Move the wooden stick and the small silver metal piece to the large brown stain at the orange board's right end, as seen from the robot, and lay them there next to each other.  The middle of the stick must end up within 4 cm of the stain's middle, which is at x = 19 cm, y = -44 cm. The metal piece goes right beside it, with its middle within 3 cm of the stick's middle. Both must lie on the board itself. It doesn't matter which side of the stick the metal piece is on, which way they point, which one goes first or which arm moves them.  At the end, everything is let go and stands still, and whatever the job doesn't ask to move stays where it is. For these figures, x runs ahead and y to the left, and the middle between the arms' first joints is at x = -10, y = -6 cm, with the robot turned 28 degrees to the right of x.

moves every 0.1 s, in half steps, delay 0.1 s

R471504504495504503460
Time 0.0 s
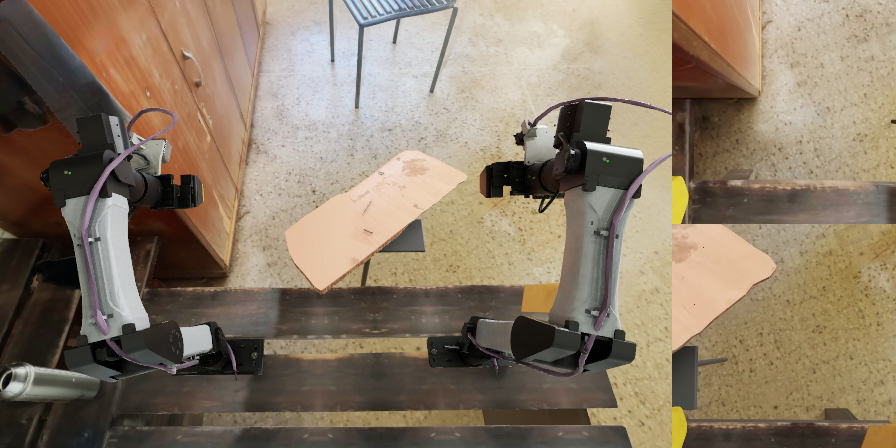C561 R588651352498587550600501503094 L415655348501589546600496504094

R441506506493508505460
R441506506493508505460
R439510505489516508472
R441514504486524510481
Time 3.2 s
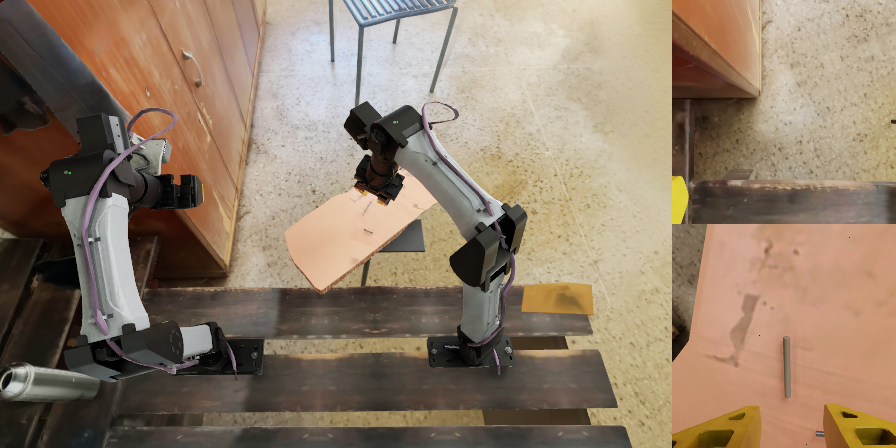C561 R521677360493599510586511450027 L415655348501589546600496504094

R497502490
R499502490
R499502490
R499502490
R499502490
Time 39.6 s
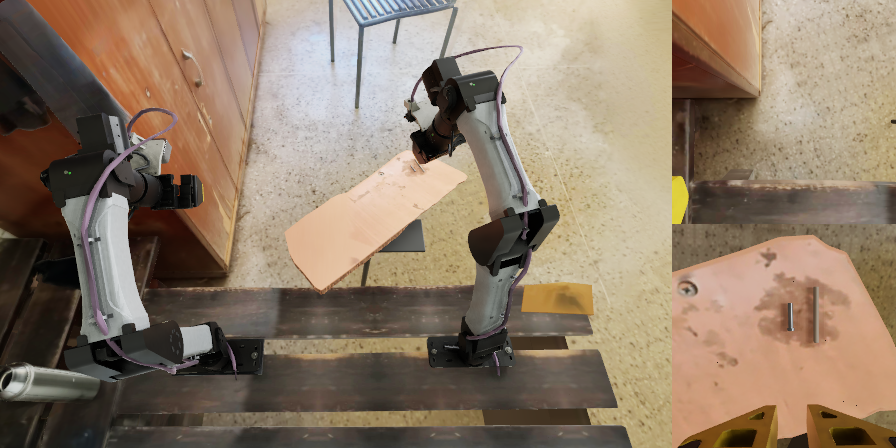C561 R551666382493597525589495544012 L415655348501589546600496504094

hold
hold
hold
hold
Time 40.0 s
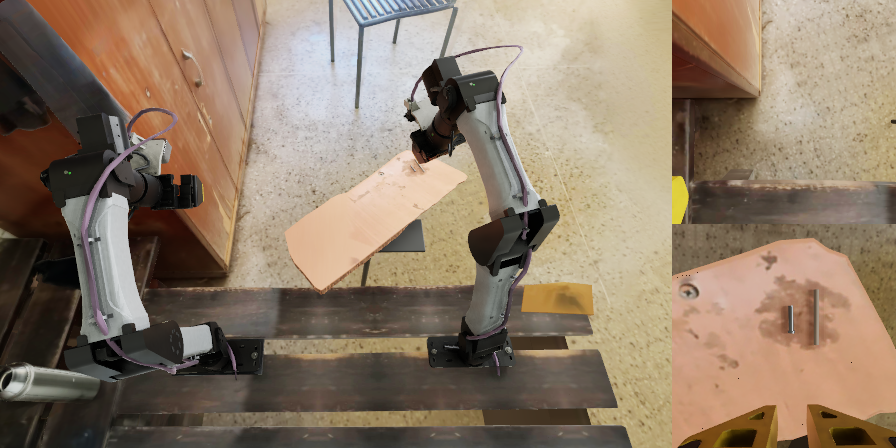C561 R551666382493596525589495544012 L415655348501589546600496504094

hold
hold
hold
hold
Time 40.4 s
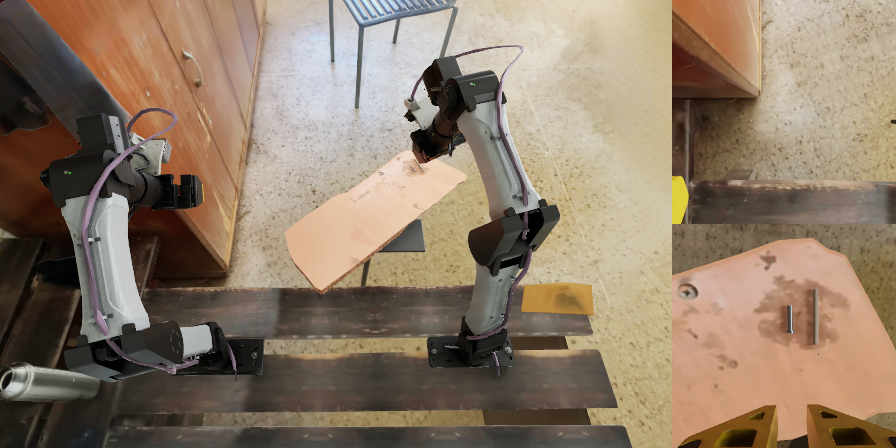C561 R551666382493596525589495544012 L415655348501589546600496504094

hold
hold
hold
hold
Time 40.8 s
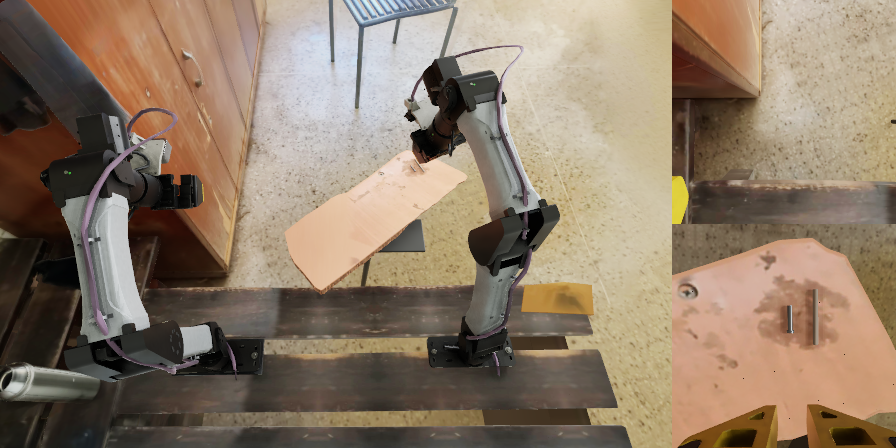C561 R551666382493596525589495544012 L415655348501589546600496504094

hold
hold
hold
hold
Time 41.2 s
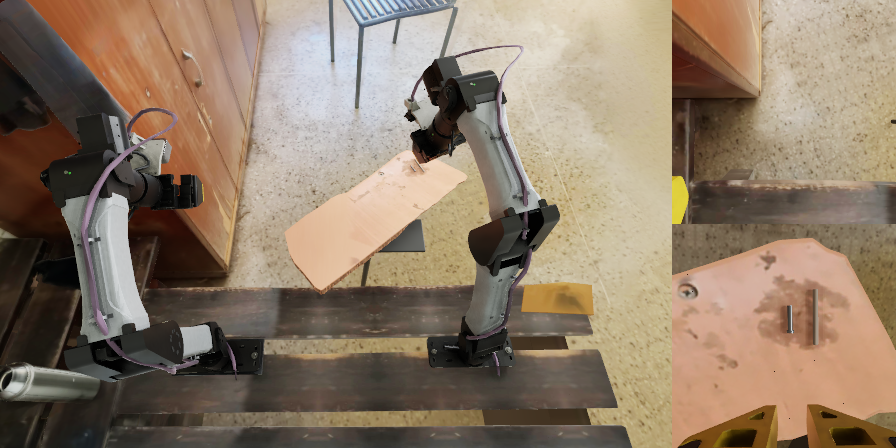C561 R551666382493596525589495544012 L415655348501589546600496504094

done
